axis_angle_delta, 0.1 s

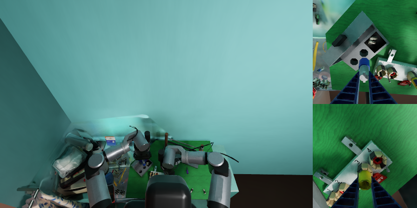R 332 -44 134, 1 -1 -100, -79 -61 0, 22. L 404 124 196, 0 0 -100, 12 -99 0, 18. Camera -65 0 1267, 71 3 -71, 2 -100 -2

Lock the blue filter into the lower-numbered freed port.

right position: 0.0 -0.1 -0.1; rotation: 0.00 0.00 -1.00 23.5; gripper: 0.0
left position: 0.1 0.1 0.0; rotation: 0.81 -0.58 0.05 0.2; gripper: 0.0
